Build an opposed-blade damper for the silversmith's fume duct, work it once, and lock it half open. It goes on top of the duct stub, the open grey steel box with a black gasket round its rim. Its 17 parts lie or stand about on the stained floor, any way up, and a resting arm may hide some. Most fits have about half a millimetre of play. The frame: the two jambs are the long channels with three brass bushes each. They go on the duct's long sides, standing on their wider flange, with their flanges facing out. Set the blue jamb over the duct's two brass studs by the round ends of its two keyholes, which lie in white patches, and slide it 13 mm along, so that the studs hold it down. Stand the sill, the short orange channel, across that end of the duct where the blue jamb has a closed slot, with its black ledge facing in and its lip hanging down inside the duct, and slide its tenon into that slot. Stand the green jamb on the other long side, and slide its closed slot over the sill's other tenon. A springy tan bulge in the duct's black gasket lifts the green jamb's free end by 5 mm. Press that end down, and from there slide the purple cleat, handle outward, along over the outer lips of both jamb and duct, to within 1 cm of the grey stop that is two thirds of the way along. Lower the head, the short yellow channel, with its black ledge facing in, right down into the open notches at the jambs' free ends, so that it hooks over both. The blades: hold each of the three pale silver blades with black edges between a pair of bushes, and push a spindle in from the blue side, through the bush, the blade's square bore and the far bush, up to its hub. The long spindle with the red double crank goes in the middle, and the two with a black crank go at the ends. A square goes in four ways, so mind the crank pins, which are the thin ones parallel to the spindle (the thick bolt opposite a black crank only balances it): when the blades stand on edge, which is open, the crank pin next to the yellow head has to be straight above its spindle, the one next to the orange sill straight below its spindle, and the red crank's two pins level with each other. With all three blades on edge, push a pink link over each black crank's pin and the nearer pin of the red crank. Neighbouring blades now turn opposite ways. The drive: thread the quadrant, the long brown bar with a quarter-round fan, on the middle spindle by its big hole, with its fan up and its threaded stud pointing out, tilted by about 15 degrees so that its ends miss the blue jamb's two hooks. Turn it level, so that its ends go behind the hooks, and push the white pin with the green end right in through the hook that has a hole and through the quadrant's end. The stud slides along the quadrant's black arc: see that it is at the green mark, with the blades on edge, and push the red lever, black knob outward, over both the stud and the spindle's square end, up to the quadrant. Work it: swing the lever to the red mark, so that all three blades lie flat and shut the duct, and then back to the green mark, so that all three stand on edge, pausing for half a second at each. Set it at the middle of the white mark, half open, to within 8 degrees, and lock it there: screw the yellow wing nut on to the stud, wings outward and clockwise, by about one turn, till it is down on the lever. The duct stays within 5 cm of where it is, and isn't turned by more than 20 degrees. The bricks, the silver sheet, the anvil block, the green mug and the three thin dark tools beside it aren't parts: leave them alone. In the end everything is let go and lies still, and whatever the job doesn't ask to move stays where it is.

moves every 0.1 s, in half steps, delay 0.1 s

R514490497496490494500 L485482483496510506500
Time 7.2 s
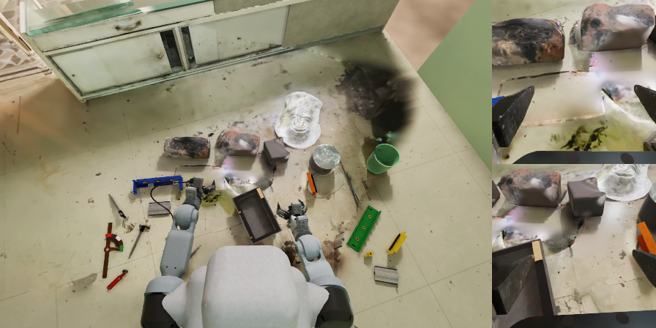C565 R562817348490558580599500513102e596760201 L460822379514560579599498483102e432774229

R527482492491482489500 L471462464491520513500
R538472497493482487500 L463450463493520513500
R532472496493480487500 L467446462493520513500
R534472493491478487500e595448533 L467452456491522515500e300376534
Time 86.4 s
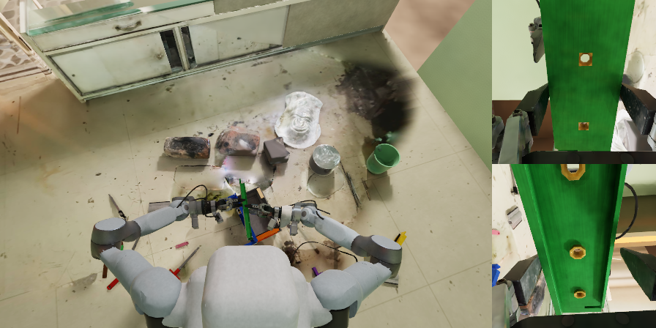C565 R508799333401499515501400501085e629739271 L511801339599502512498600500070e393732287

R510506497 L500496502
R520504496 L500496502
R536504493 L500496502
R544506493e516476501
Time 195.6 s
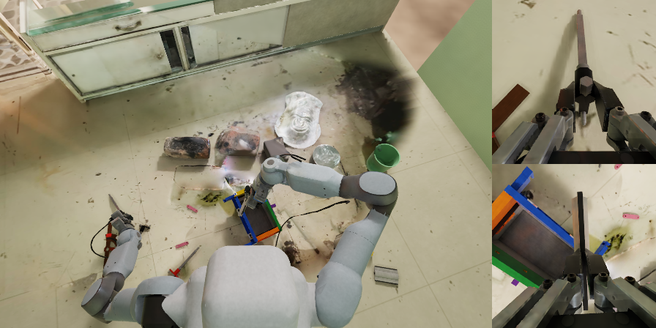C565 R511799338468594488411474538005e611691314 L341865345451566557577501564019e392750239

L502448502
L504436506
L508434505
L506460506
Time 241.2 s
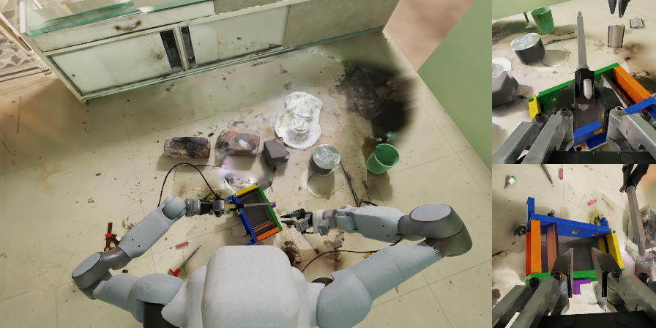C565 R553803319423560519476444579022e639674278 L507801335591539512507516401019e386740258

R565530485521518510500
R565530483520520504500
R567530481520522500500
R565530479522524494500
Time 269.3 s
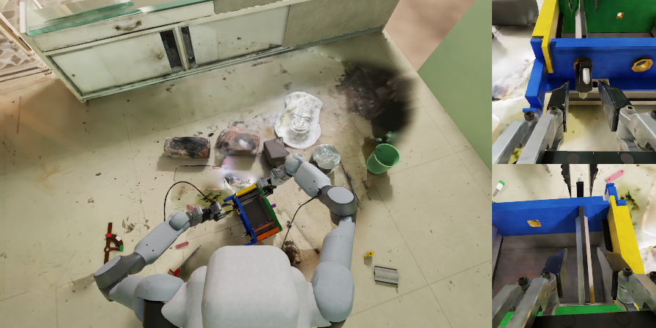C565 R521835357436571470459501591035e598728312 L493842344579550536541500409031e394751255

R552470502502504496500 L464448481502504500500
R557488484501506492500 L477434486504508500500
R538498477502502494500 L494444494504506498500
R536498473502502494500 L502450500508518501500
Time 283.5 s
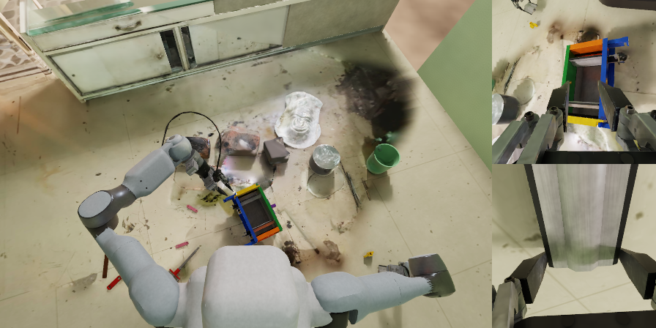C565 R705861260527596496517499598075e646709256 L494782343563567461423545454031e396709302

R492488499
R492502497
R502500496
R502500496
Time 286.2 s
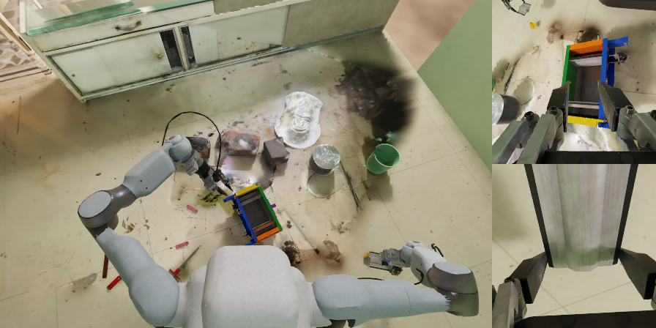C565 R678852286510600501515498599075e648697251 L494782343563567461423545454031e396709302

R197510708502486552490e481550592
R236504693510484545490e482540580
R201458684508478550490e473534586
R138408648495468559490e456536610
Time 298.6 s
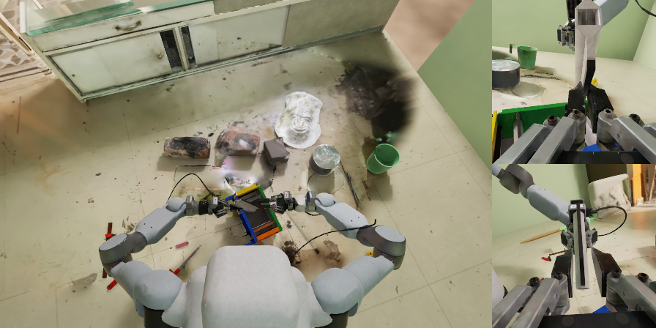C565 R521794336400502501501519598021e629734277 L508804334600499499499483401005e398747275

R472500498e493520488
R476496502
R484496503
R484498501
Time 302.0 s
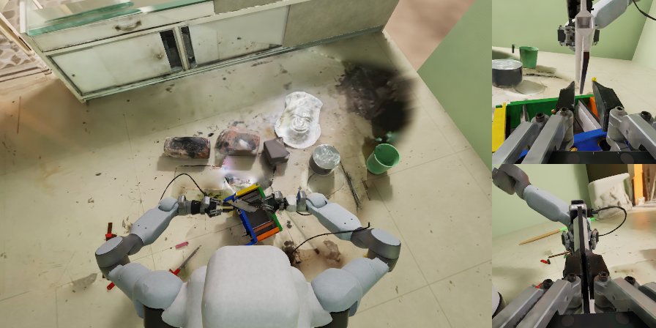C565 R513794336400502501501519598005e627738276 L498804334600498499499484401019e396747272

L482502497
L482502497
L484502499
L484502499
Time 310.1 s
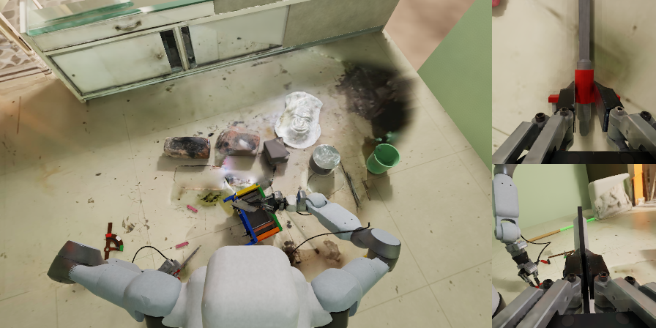C565 R513794336400502501501519598005e627738276 L424872269515598516575499434019e376714267

L502446500
L504436500
L508432499
L508458501
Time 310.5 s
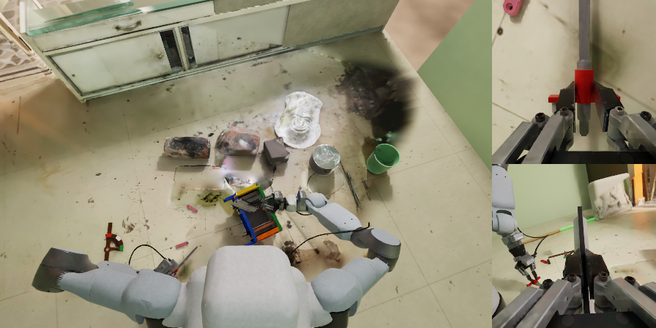C565 R513794336400502501501519598005e627738276 L423861269514598516575500433019e373707262

L508484503
L504496502
hold
hold
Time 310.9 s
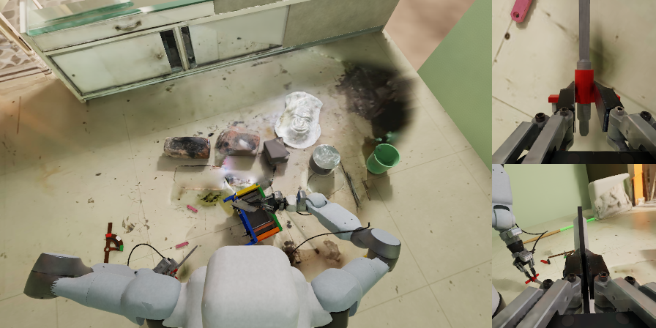C565 R513794336400502501501519598005e627738276 L424859269515598516575499434019e372703259

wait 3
L519490517500504500490
L537480535500510500490
L552472552504512498490
L554470554504512496490
L554472550502514496490
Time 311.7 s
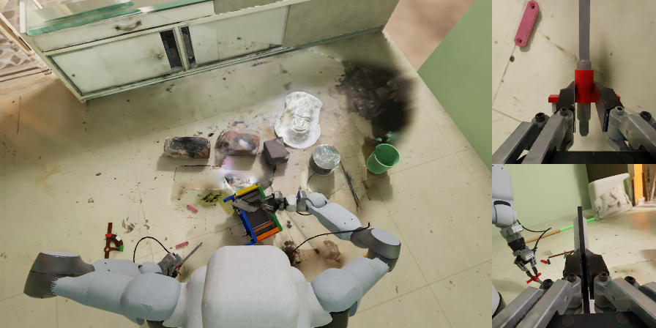C565 R513794336400502501501519598005e627738276 L431854276516598515570499428019e372703261

L552472552502514498490
Re497510490 L554472552502512498490
Re497512488 L554472550502512498490
L554472550502512496490
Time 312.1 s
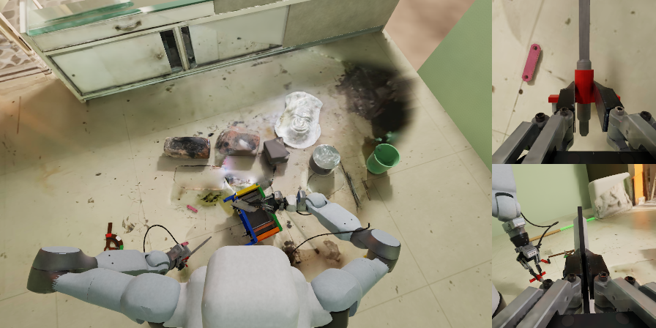C565 R513794336400502501502519598005e627739275 L441849285518597513563499422019e373703264

L552470550502512496490
R506514500507492487495 L550472550502512498490
R514530501512482475495 L552472550502514498490
R519532509514480469495 L554472550502514498490
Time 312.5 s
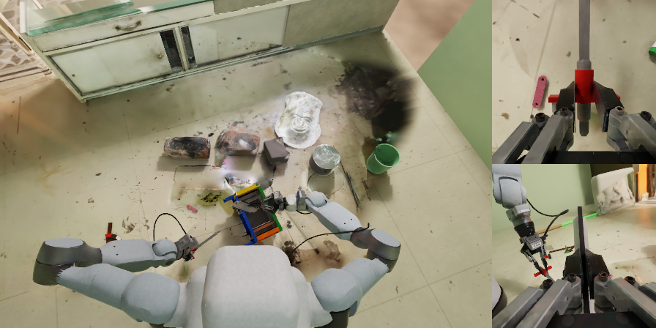C565 R514797335401511495496515599005e627738277 L450844294520597512555499417019e375703270

R519532509514482469495 L552470550502512498490
R516532505514480469495 L552470550502512498490
R516532505514480469495 L550472550502512498490e525488560
R515530507514480471495 L550476548502512498490e529486566
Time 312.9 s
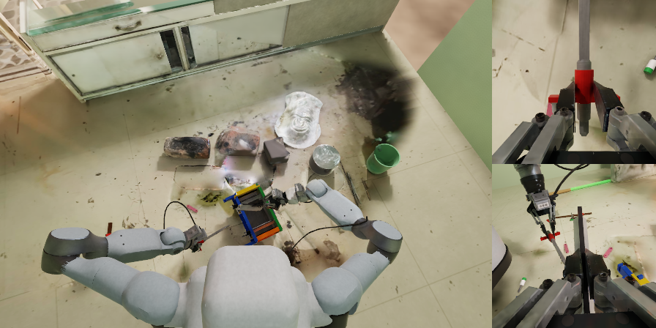C565 R518805337407534483485507599005e626733283 L460838303523597510548498413019e378703278

R514530503514480471495 L544482549502514498490
R514530503514480469495 L535496541500512500490
R514530505514480471495 L531506540502508500490
R510526503512480473495 L520520525e534498552
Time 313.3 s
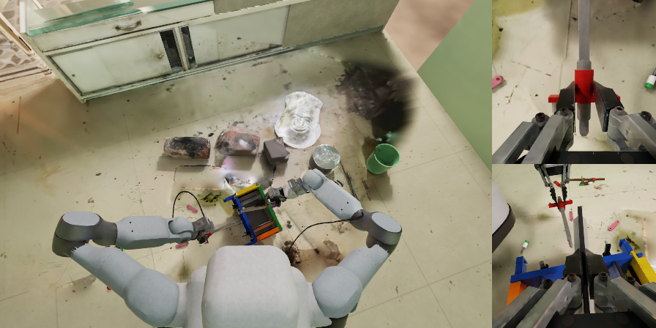C565 R521812337420555475472502596005e625728289 L468837311524597509541499409019e384702289

R512526503512482475495 L511530511e532500548
R508522503510486479495 L498534506
R506520502507490483495 L498530506
R502512500503494492495 L500520502
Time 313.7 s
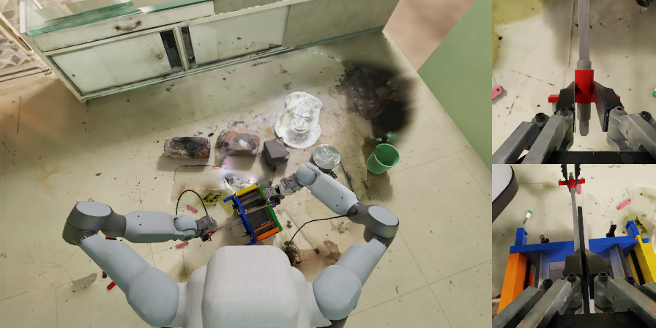C565 R524817338433568472462501592005e622726294 L469842312524597509541498409019e388703296

R502512500502496494495 L502516504e518500521
R504516500502498494495 L504516506e520500525
R502512500 L500514506
R502512502 L502512506
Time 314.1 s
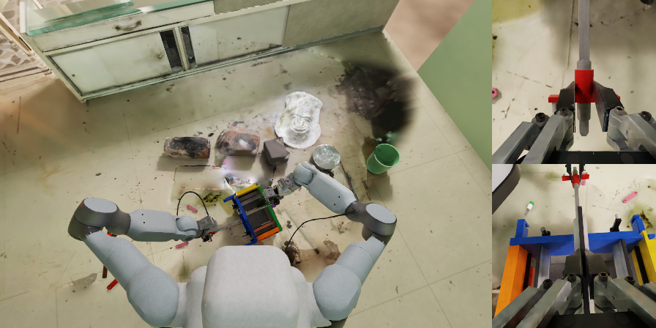C565 R524818337435570471460501592005e621726295 L469845312524597509541498409019e391704299

R500514502 L508512505
R500512502 L508508505
R500508500 L509508507e517498519
L511508507e520498523
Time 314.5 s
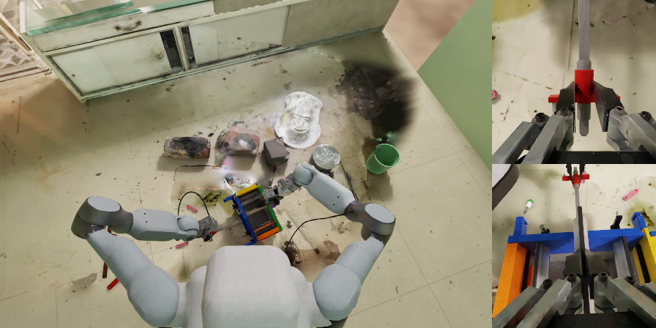C565 R524820338435571471460501592005e621726296 L471847312524597509541498409019e393705300

L507504508
L502502506
L502500504
L502500504
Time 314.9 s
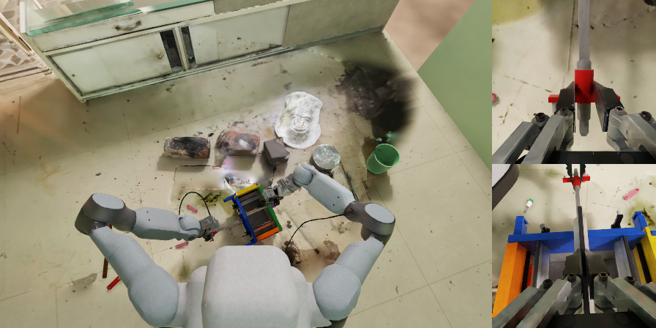C565 R524820337436571471460501592005e621727295 L471848313524597509541498409019e394705302

L502500504
hold
hold
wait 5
R498506500502498498495 L502500502502502500490
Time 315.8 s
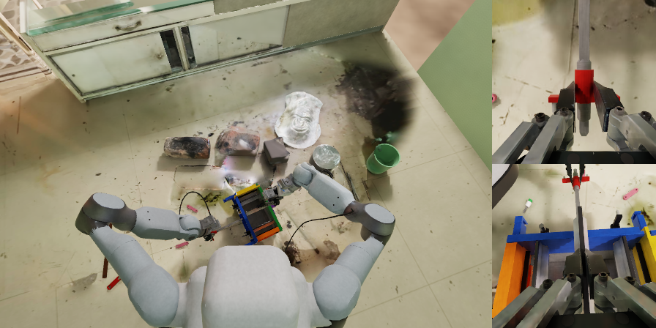C565 R524820338435571471460501592005e620727295 L472848313524597509541499409019e395705303

R498510500 L504500504506502498490
R498512498 L506502504
R502516498 L506502498
R502520496 L506502500
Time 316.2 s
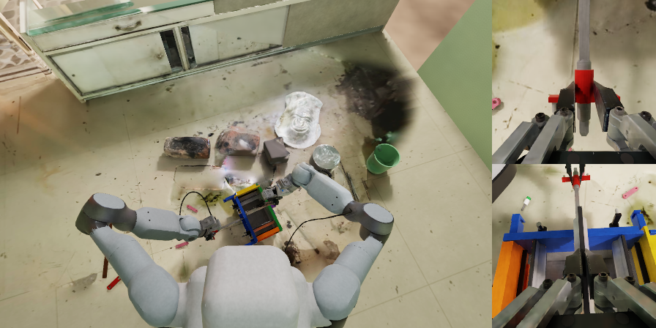C565 R524822338436572472460500592005e620728296 L473848314525596512540500408019e395705303

R502518496 L506500502
R502514496 L504502500
R502514496 L504500500
R502516496 L504500502
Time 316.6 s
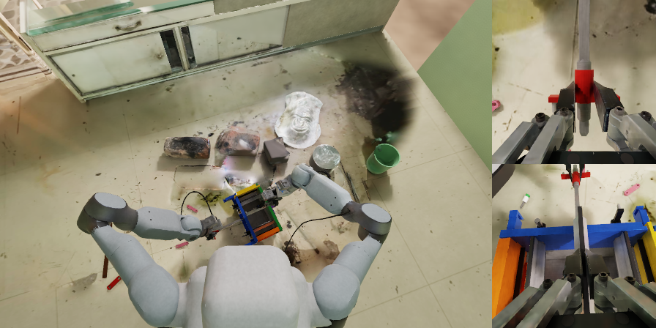C565 R524825338436572472460500592005e619729296 L474848315525596512540501408019e396706304

R502516496 L504500502e511496511
R502516496 Le511496511
R502516496
R502516496 L496502498
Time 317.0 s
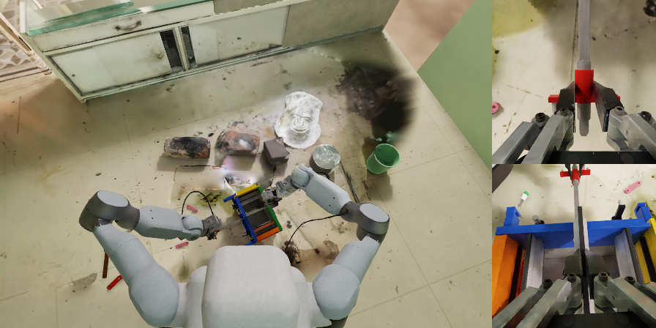C565 R524828338436572472460500592005e618730296 L475848315525596512540500408019e397705305

R502516496
R502516498
R502516496
R502516496
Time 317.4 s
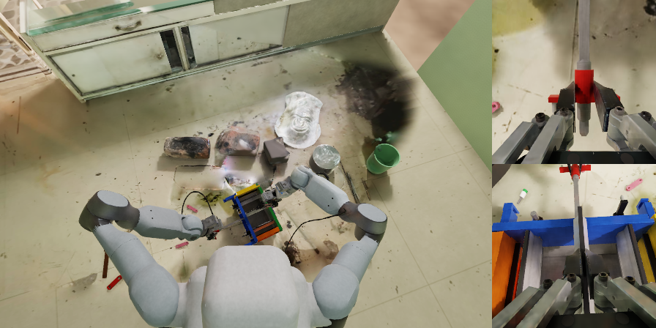C565 R524830338436572472460500592005e617731297 L475848315525596512540500408019e397705305

R502516496
R502516496
R502516496
R502516496
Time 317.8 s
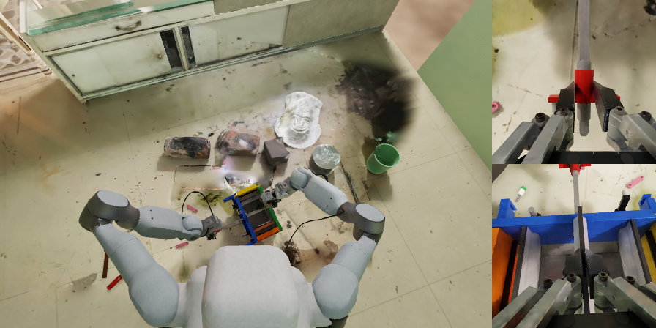C565 R524833338436572472460500592005e615732297 L475848315525596512540501408019e397705305

R502516496
R502516496
R502516496
R502516496
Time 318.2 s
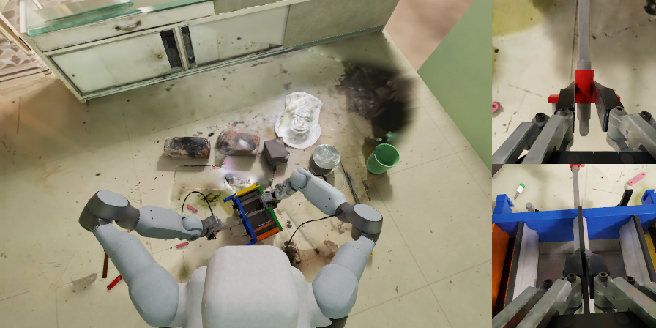C565 R524836338436572472460500592005e614734297 L475848315525596512540501408019e397705305

R502516496
R502516496
R502516496
R502516496 Le507496508
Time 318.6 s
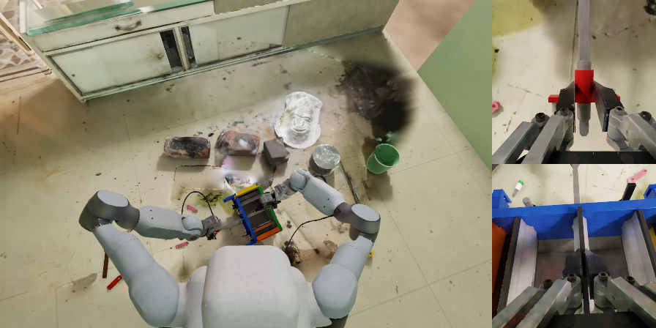C565 R524838338436572472460500592005e613735297 L475848315525596512540501408019e397705305

R502516496 Le507496508
R502516496
R502510496
R502504496
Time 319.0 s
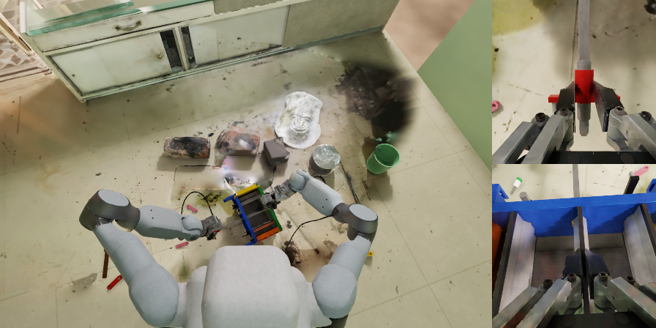C565 R524840338436572472460500592005e612736297 L474848315525596512540501408019e397705305

hold
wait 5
R500500498500500500508
hold
hold
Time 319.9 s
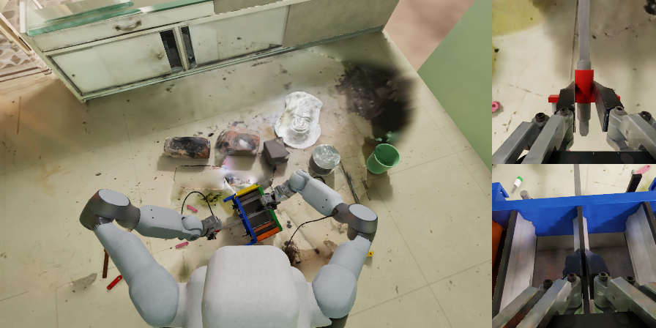C565 R524841338436572471460501591005e612736297 L474848315525596512540501408019e398705306

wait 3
R500498500 L506498504
L512496505
L517496509
L519498511
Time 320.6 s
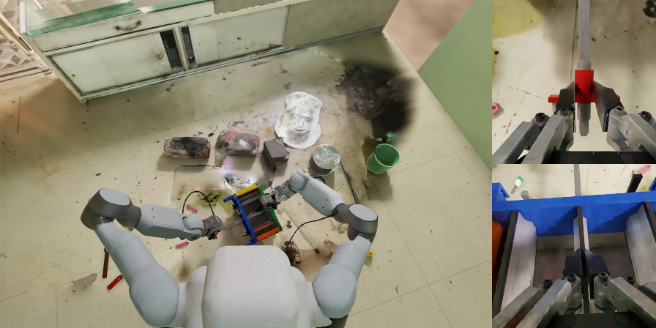C565 R524841338436572471460501591005e612736297 L476847315525596511540500408019e399705307

L519498511
L521498510
L519500509
L519500509
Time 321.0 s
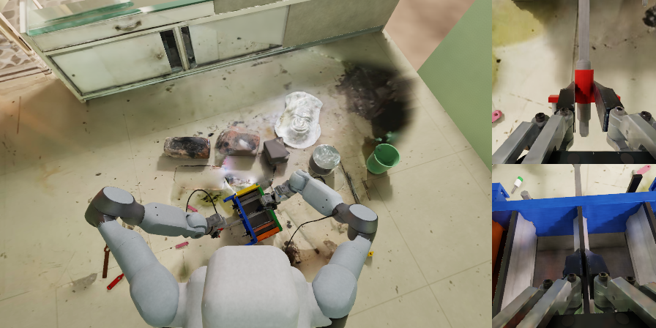C565 R524841338436572471460501591005e612736297 L480847317525596512540500408019e401705309

L519500509e521500516
L519500509e521500518
L517500509
L517500509
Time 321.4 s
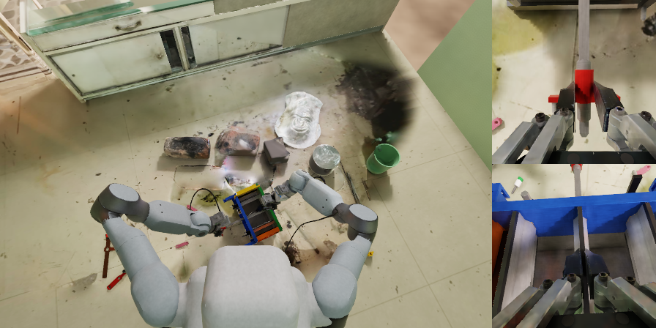C565 R524840338436572471460501591005e612736297 L483847319525596511540500408019e405706311

L519500511
L519500511
L517500509
L517500509
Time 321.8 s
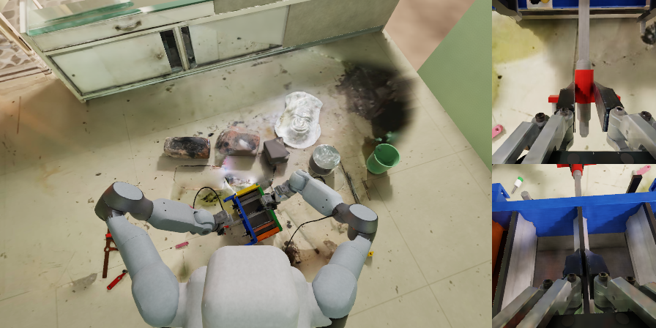C565 R524840338436572471460501591005e612736297 L487847320525596511540500408019e407706313

L519500511e523500516
L523500512e525498518
L517500511
L517500509
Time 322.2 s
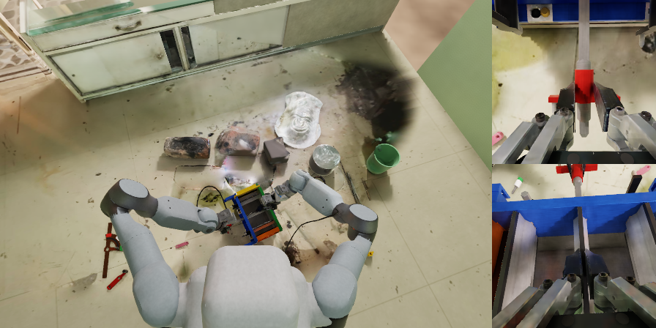C565 R524840338436572471460501591005e612736297 L491847322525596511540500408019e411706315

L517500509
L519500511
L519502511
L519502511e525500514
